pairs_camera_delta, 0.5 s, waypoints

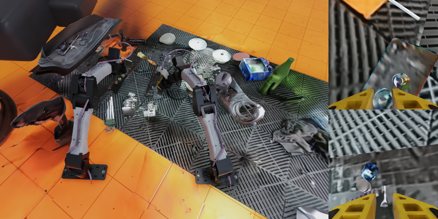R -32 -155 1068, -76 25 60, 26 -73 63, 16. L -279 -257 1116, 2 -13 99, 98 -19 -5, 17. Camera 848, 2 -54 -84

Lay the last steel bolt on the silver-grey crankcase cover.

R: position x=-3 y=+13 z=+13 rotation rx=-1.4 ry=+0.2 rz=-0.7 grip=-1 | L: position x=+2 y=+5 z=+6 rotation rx=-0.2 ry=-0.2 rz=-0.2 grip=-7
